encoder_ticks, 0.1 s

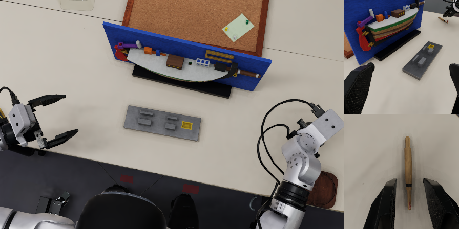R joints -35 -42 -7 23 65 48 -44, 353 -370 39, 54 -46 -71, -65 -76 0, 30. L joints -9 103 -56 -2 -92 -49 -52, 246 216 160, 58 -79 -21, -80 -60 0, 81. Camera 82 -54 940, 26 5 -96, 20 -98 0
1653,1573,1963,2308,2793,2598,1547,30,1949,3214,1410,2028,1001,1488,1452,81

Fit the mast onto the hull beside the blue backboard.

1638,1572,1979,2345,2773,2579,1577,30,1949,3214,1410,2028,1001,1488,1452,82
